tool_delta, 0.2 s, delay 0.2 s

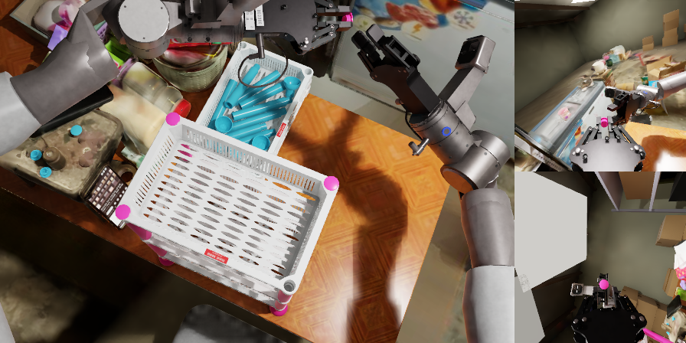R 154 578 404, -69 -49 54, -33 87 37, 29. L 115 550 415, 99 13 10, 6 32 -94, 12. Camera 1018, 0 94 34, 100 0 0

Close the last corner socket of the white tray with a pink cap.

R500500516500500499501 L500500500500500500488
